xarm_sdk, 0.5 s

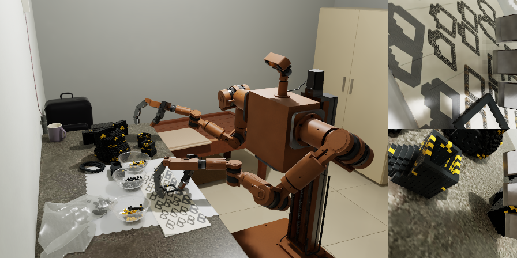R 421 -744 138, 33 39 -86, -33 90 28, 75, tips -131 -44 139, -176 -129 132, -155 -159 128, -130 -185 116. L 481 -143 19, -4 14 -99, 92 38 2, 64, tips -133 55 132, -158 128 124, -132 156 128, -106 179 116. Base. Head -9 43. Camera 1019 1281 868, -38 -86 -34, -91 41 0
right.set_servo_cartesian([421.5, -744.2, 137.7, 162.0, 25.0, -167.9])
right.set_gripper_position(559)
right.move_thumb(-130.9, -44.2, 138.7)
right.move_index(-176.3, -128.7, 132.5)
right.move_middle(-155.0, -159.3, 128.2)
right.move_ring(-129.9, -184.8, 116.1)
left.set_servo_cartesian([480.6, -143.2, 19.0, 178.9, -8.3, 112.7])
left.set_gripper_position(449)
left.move_thumb(-132.5, 55.3, 132.4)
left.move_index(-157.9, 127.8, 124.2)
left.move_middle(-132.4, 155.5, 127.8)
left.move_ring(-106.2, 179.5, 116.4)
base.move(0.0, 0.0, 0.0)
head.move(-8.5, 43.0)

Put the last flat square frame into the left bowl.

right.set_gripper_position(553)
right.move_thumb(-130.6, -44.4, 138.6)
right.move_index(-176.0, -128.5, 132.6)
right.move_ring(-129.5, -184.5, 116.3)
left.set_servo_cartesian([482.4, -143.7, 16.8, 179.0, -8.1, 112.7])
left.set_gripper_position(444)
left.move_thumb(-132.0, 55.3, 132.5)
left.move_index(-157.7, 127.6, 123.6)
left.move_middle(-132.6, 155.8, 127.7)
left.move_ring(-106.1, 179.3, 116.5)
